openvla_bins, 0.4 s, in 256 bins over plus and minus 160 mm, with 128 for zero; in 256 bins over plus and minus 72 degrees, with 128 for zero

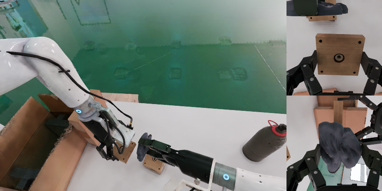R 2 189 550, -84 -12 53, -31 -69 -65, 73. L -81 209 572, 30 70 65, -45 70 -55, 79. Camera 712, -12 -65 -75

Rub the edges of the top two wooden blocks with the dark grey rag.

104 125 142 128 128 128 88 128 128 128 128 128 128 102
